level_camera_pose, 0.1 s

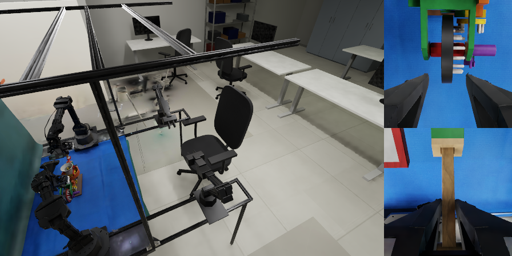R -903 998 926, -11 97 23, -92 -1 -40, 11. L -780 982 635, -10 96 24, 92 0 39, 34. Camera 1182, 0 63 77, 100 0 0
R274749482489597523408499460011 L305746409490596524592500539034

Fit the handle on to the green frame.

R275750481490597522408500461000 L305746409490596524592500539035
